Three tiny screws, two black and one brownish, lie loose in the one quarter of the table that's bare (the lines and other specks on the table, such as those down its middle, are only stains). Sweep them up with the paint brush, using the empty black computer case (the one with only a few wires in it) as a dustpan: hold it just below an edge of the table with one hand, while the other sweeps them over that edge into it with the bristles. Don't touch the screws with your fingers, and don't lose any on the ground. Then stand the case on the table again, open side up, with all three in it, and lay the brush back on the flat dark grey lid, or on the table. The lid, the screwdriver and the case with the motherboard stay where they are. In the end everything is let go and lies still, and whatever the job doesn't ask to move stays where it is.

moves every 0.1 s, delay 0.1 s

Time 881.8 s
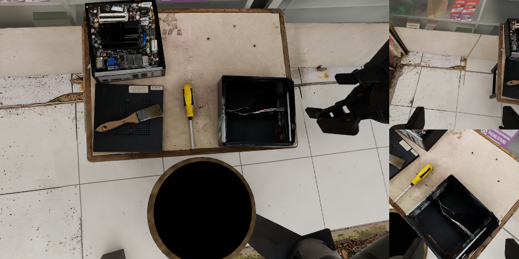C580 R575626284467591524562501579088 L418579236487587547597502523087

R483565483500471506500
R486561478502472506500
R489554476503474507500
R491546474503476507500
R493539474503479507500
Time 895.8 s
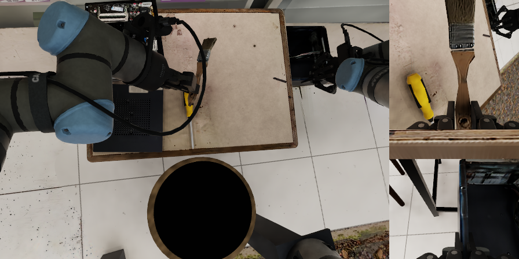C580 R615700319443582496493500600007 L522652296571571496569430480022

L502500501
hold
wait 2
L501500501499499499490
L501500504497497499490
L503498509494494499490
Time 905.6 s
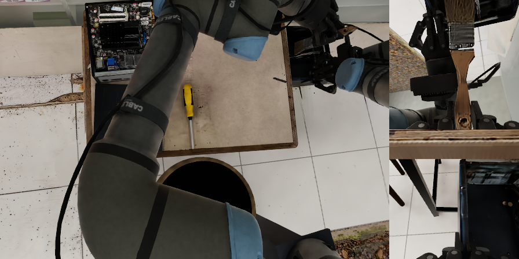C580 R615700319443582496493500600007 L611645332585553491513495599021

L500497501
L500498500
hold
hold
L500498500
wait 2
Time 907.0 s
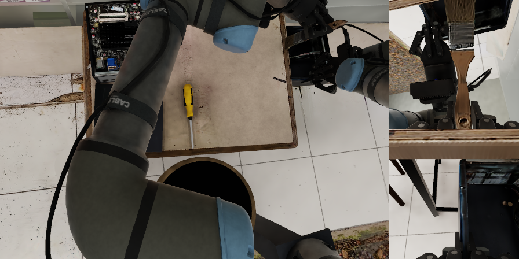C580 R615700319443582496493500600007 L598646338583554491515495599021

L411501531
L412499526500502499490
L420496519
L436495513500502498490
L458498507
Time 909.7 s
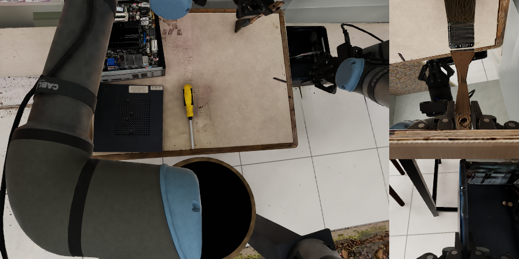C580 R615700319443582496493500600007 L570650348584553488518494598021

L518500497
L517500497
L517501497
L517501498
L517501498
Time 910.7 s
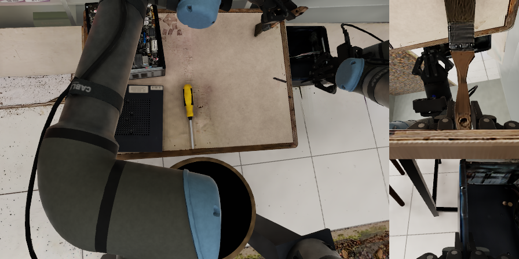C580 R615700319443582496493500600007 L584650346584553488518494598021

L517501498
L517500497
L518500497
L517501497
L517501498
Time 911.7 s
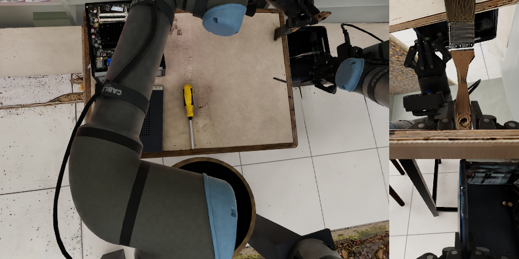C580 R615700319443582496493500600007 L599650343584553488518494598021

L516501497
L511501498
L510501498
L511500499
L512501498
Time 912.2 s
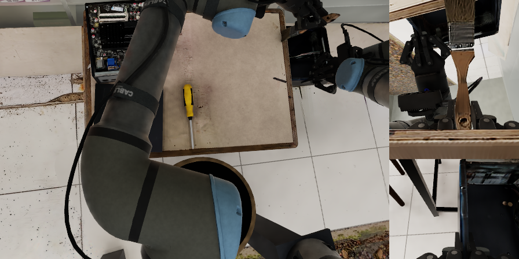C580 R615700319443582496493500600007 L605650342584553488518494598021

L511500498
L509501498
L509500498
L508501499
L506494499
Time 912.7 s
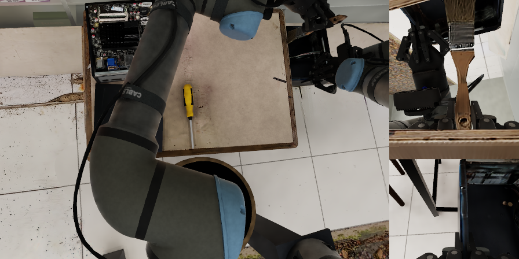C580 R615700319443582496493500600007 L609650342584553488518494598021

L504489500
L502485499
L502482500
L501488499
L501493500
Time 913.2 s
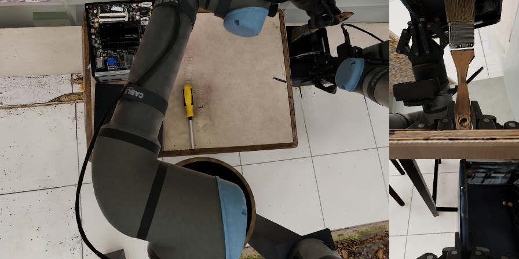C580 R615700319443582496493500600007 L610645342584553488518494598021

L501498499
L501497500
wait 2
L499499499
L493500498500499504490
L484502495501498508490
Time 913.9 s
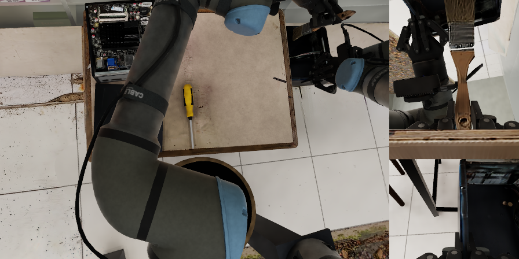C580 R615700319443582496493500600007 L609645341583554488518495598021

L473503492502497513490
L463504487502496516490
L454504481502496519490
L446505473502495521490
L438505465502495522490
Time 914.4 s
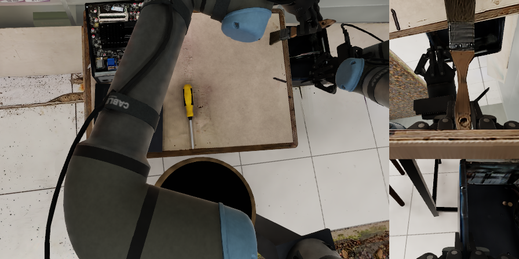C580 R615700319443582496493500600007 L593647334567574493514496599021

L432505457503495523490
L429506451502496523490
L428506447502496522490
L431505447502497521490
L436505449502497518490
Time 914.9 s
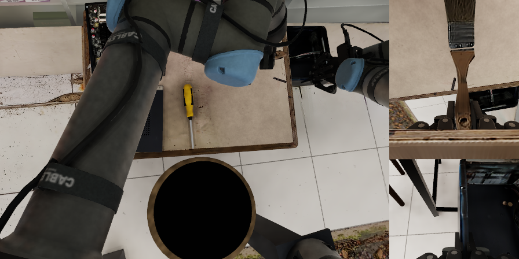C580 R615700319443582496493500600007 L561650312538593500508497600021

L446504455502498516490
L458504465501499512490
L474502478501499507490
L489501490
L497500498
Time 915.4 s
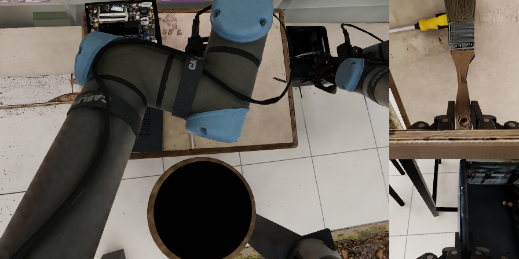C580 R615700319443582496493500600007 L544652298522598503507496600021

hold
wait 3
L484507497500500503490
L446524487500499511490
L401542471500499520490
L375548455499498525490
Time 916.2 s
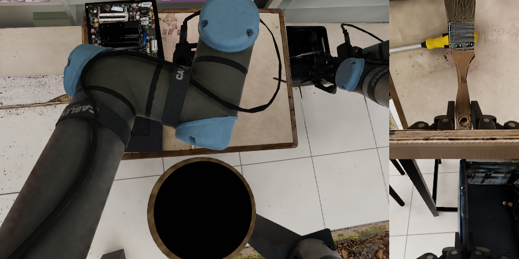C580 R615700319443582496493500600007 L533657295514599503506496600021

L381542448498499524490
L416527457497499517490
L460512478498500508490
L490502494
L500500500
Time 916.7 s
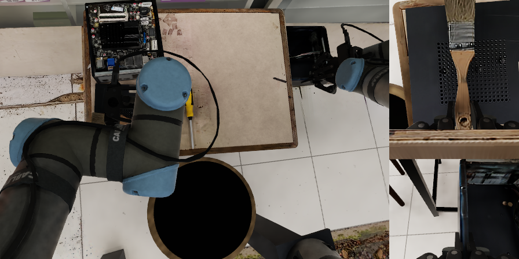C580 R615700319443582496493500600007 L494671279487599500505501600021

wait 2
R512500501
R534500503
R545500503
R530501501
R510501499
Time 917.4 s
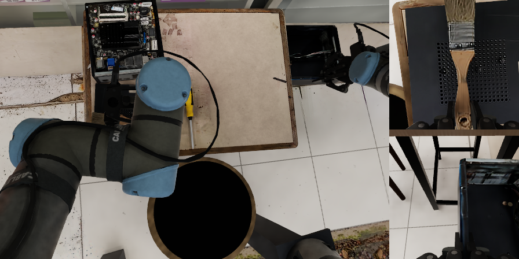C580 R627700320443582496493500600007 L494671279487599500505501600021

hold
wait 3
R501481502
R501434504
R501390503
R500393499
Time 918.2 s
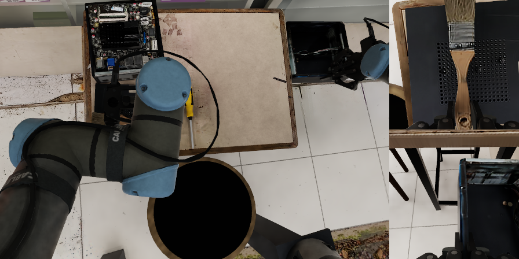C580 R627681321443582495493501600007 L494671279487599500505501600021

R499442497
R500483498
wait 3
R494499499
R478499493
R455499485500500499494
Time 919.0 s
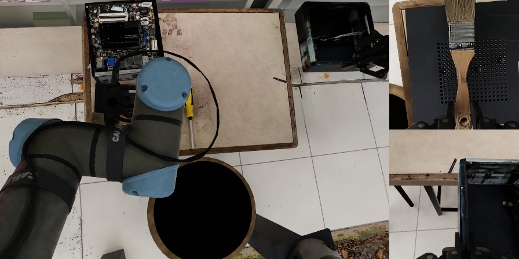C580 R625667319443582496494501600007 L494671279487599500505501600021

R434498473500501498494
R422498461501502497494
R416498448501503498494
R417499437
R424500429500502500494
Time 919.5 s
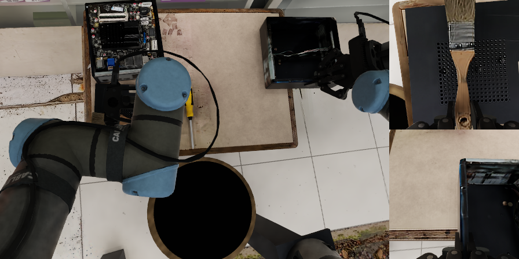C580 R595667304445584498496500600007 L494671279487599500505501600021

R435501425500502501494
R448501427500503502494
R462501434500502503494
R474501448500502502494
R485501467
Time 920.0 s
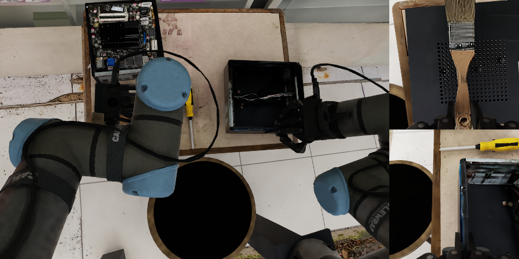C580 R568667269443582499499501600007 L494671279487599500505501600021

R494500486
R499500497
hold
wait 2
R500503500 L500502500
R500505500 L500504500
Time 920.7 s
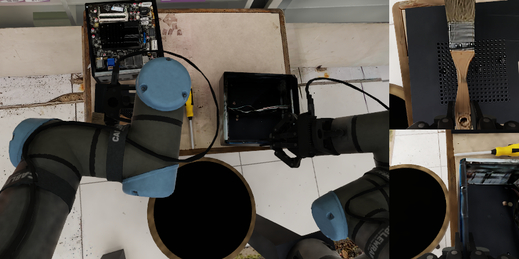C580 R567667266443582500500500600007 L494671279487599500505501600021

R500507500 L500506500
R500506500 L500507500
R500505500 L500506500
R500505500 L500506500
R500504500 L500505500
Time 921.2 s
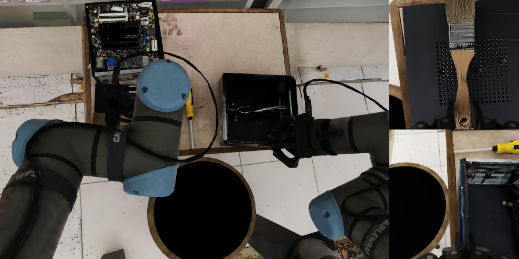C580 R567670266443582500500500600007 L494673279487599500505500600021

R500504500 L500505499
R500504500 L500504499
R500504500 L500505499
R500503500 L500504500
R500502500 L500504500
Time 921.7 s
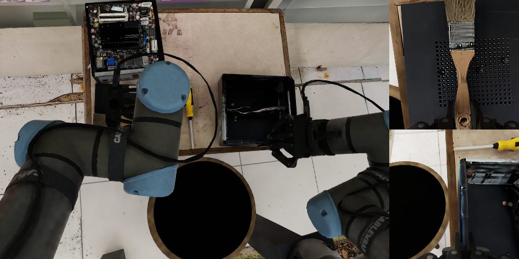C580 R567671266443582500500500600007 L494674279487599500505500600021

R500503500 L500503500
R500503500 L500504500
R500503500 L500504500
R500503500 L500504500
R500504499 L500504499
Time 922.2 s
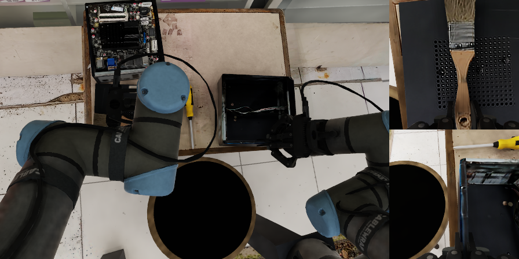C580 R567672266443582500500500600007 L494675279487599500505500600021

R500504499 L500504499
R500504499 L500504499
R500503499 L500504500
R500502499 L500503500
L500502500
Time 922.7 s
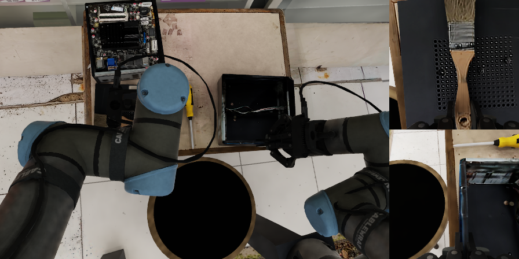C580 R567673266443582500500500600007 L494676279487599500505500600021

hold
hold
R500501500500500501520 L500501500500500500518
R500501500500500501520 L500501500500500500518
R500500500500500501520 L500500500500500500518
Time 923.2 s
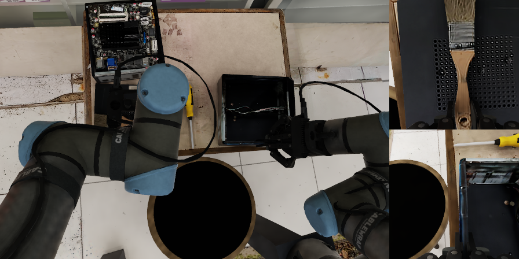C580 R567674266442582500500500600016 L494677279487599500505500600027

R501500500500500500511 L500500499500500500512
hold
hold
hold
hold
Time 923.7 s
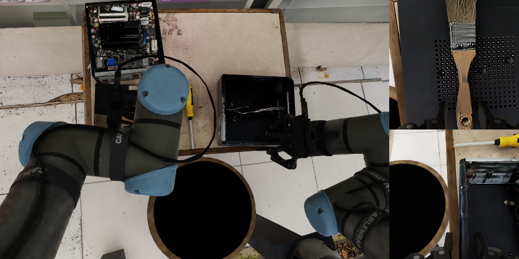C580 R567674266442582500500500600027 L494677279487599500505501600039

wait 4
R500494500500500500540 L500494500500500500540
R500488500500500500540 L500488500500500500540
R499483500500500500540 L500483500500500500540
R499488500500500500540 L500489501500500500537
R499488500500500500537 L500489501500500500525
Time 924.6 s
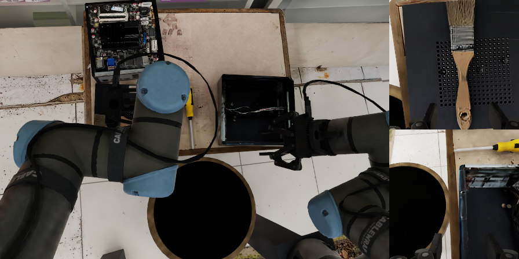C580 R567669266442582500500500600064 L494672279487599500505500600074

R500487500500500500524 L500488500500500500514
R500483501500500500512 L500483500
R500483500 L500483500
R500483500 L500483501
R500483500 L500484500
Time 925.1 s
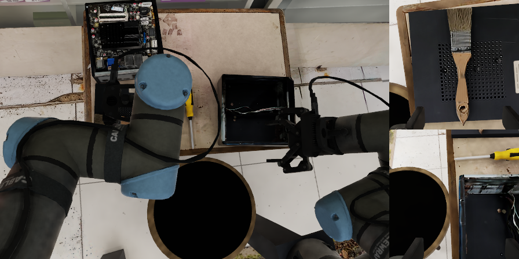C580 R567663266442582500500501600088 L494666279487599500505500600087

R500484501 L500484500
R500483500 L500484500
R500484500 L500485501
R499489500 L500490501
R499496500 L500496500
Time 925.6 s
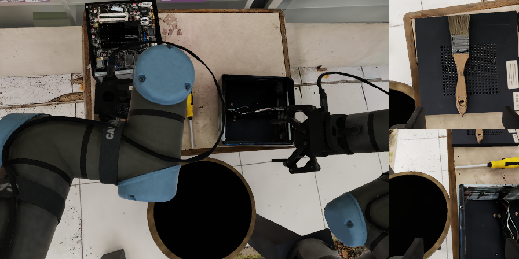C580 R567656266442582500500500600088 L494659279487599500505500600087

hold
hold
hold
hold
hold
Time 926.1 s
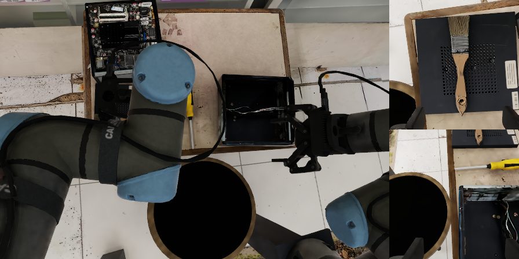C580 R567656266442582500500500600088 L494659279487599500505500600087

hold
hold
hold
hold
hold
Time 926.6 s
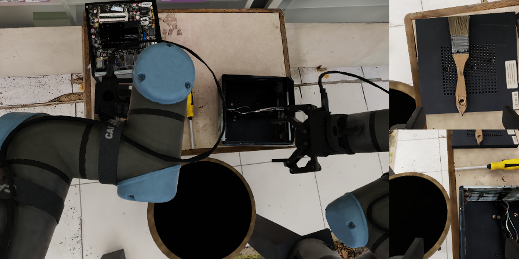C580 R567656266442582500500500600088 L494659279487599500505500600087

hold
hold
hold
hold
hold
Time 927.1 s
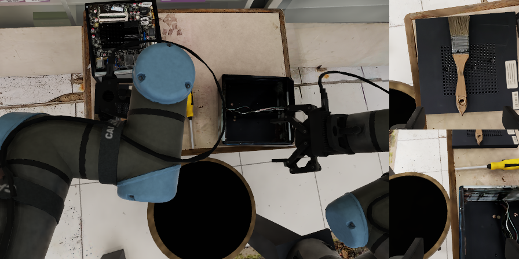C580 R567656266442582500500500600088 L494659279487599500505500600087

done
